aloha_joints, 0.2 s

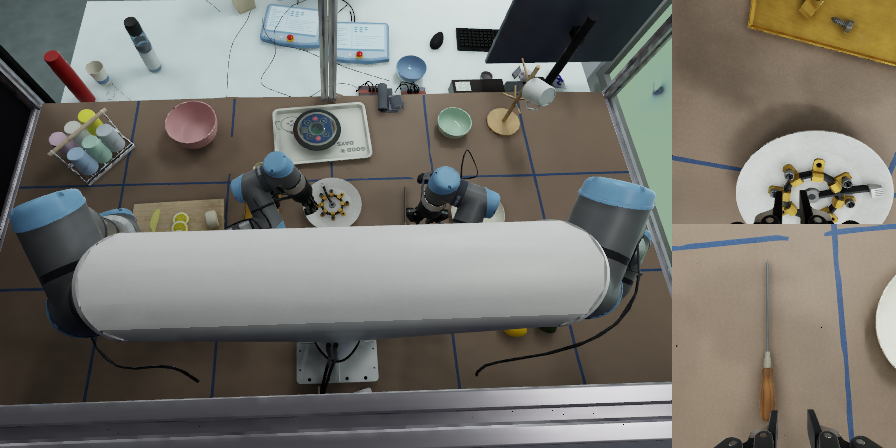R joints 34 -81 123 -92 112 70, 352 -302 142, 0 0 -100, -9 -100 0, 30. L joints -34 -127 -94 -108 -119 -173, 436 63 118, 0 -29 -96, 99 16 -5, 18. Camera -165 23 1438, 37 -2 -93, -4 -100 1
[-0.592, -2.212, -1.647, -1.891, -2.069, -3.012, 0.20, 0.597, -1.405, 2.139, -1.610, 1.953, 1.218, 0.34]

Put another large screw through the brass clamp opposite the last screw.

[-0.666, -2.239, -1.813, -1.454, -2.134, -2.975, 0.21, 0.597, -1.405, 2.139, -1.610, 1.953, 1.218, 0.34]
